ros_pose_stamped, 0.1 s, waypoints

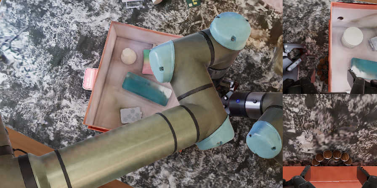R 499 -166 64, -12 60 -79, -98 -19 0, 88. L 488 -118 164, -25 -8 -97, -18 98 -3, 65. Camera 305 -24 959, 15 7 -99, 42 -91 0
right_pose: {position: {x: 0.4993, y: -0.1662, z: 0.0644}, orientation: {x: -0.729, y: 0.603, z: 0.250, w: 0.205}}
right_gripper: {position: 0.0876}
left_pose: {position: {x: 0.4878, y: -0.1178, z: 0.1642}, orientation: {x: 0.087, y: -0.988, z: 0.028, w: 0.127}}
left_gripper: {position: 0.0651}

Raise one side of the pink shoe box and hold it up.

right_pose: {position: {x: 0.5001, y: -0.1662, z: 0.0641}, orientation: {x: -0.727, y: 0.607, z: 0.249, w: 0.205}}
left_pose: {position: {x: 0.4880, y: -0.1162, z: 0.1523}, orientation: {x: 0.091, y: -0.987, z: 0.028, w: 0.128}}
left_gripper: {position: 0.0419}
